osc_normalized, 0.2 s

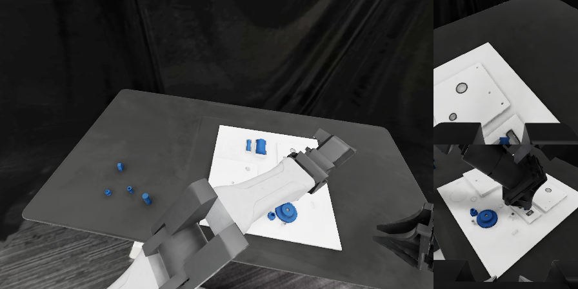R 287 -334 116, 48 64 -59, 79 -61 -2, 30. L 450 -211 39, 60 -42 -67, -58 -81 -1, 9. Camera 128 34 548, 61 6 -79, 17 -98 5

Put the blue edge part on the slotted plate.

[0.000, 0.000, 0.000, 0.000, 0.000, 0.000, 0.20, 0.000, 0.000, 0.000, 0.000, 0.000, 0.000, 1.00]
